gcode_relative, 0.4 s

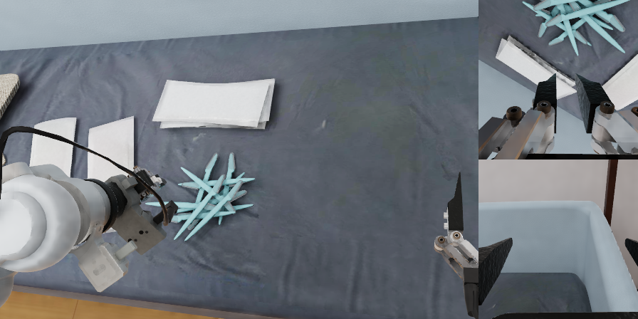R 373 -273 373, 100 3 3, 3 -100 -3, 97. L 422 193 202, 53 5 -85, -52 81 -28, 17. Camera 149 -199 858, 41 34 -84, 16 -94 -30

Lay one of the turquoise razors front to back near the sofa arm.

T2 G91 G1 X3.5 Y-2.7 Z-28.9 A7.3 B12.0 C-20.1 S17.3
